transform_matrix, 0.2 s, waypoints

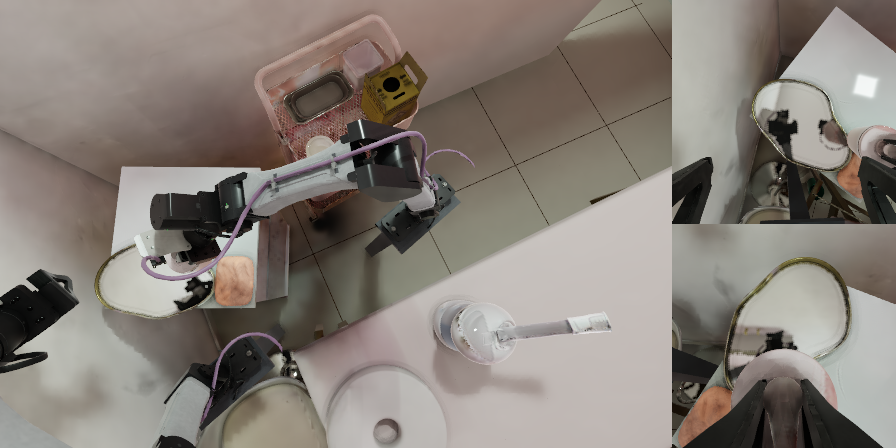R 246 181 269, 15 71 -69, 98 -22 -1, 20. L 272 349 422, 45 -3 -89, -3 -100 1, 89. Camera 2 -3 969, 12 -14 -98, -65 -76 3
right matrix: 0.157 0.976 0.150 0.246 0.669 -0.217 0.711 0.181 0.726 -0.011 -0.687 0.269; gripper: 0.020
left matrix: 0.892 -0.031 0.451 0.272 -0.022 -0.999 -0.025 0.349 0.451 0.013 -0.892 0.422; gripper: 0.089

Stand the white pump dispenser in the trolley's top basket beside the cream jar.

right matrix: 0.210 0.945 0.250 0.257 0.601 -0.327 0.729 0.139 0.771 -0.003 -0.637 0.295; gripper: 0.009
left matrix: 0.892 -0.031 0.451 0.272 -0.022 -0.999 -0.026 0.349 0.451 0.013 -0.892 0.422; gripper: 0.090
